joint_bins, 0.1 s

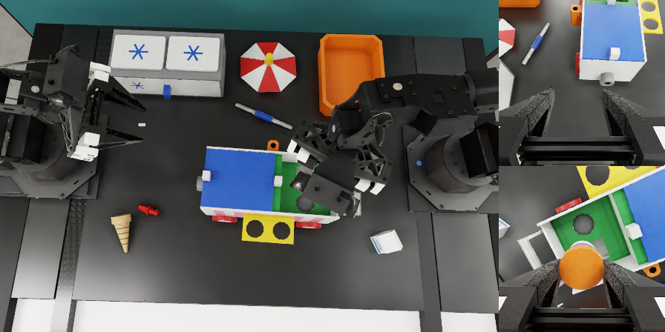R joints 7 -4 10 13 79 -59, -83 -118 210, -23 9 -97, 44 90 -2, 42. L joints 0 -54 56 0 34 0, -1 206 232, -1 -82 -58, -100 1 0, 49. Camera -219 13 791, 26 0 -97, 3 -100 1

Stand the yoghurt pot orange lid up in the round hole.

129 130 130 129 125 121 0 128 128 128 128 128 128 214
